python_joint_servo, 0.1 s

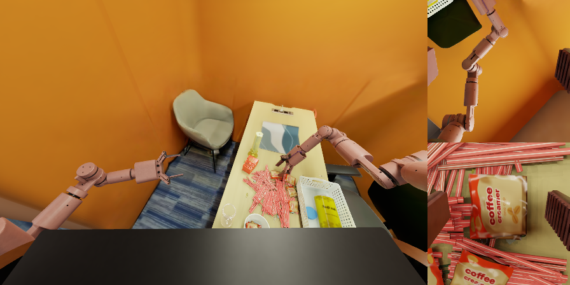R joints -59 55 78 -47 65 84 -86, 514 -401 61, -4 34 -94, 98 -17 -10, 69. L joints -81 -85 94 -106 -101 58 -59, 408 140 285, 22 -98 0, 80 18 57, 81. Torso joints 188. Base. Camera 60 0 795, 69 0 -73, -1 -100 0
right.servo_j([-1.025, 0.962, 1.370, -0.815, 1.140, 1.468, -1.500])
right.gripper.move(0.069)
left.servo_j([-1.405, -1.488, 1.634, -1.843, -1.765, 1.016, -1.024])
left.gripper.move(0.081)
torso.move(0.188)
base.move(0.000, 0.000, 0.000)

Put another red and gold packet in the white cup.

right.servo_j([-1.023, 0.962, 1.359, -0.845, 1.121, 1.468, -1.461])
right.gripper.move(0.071)
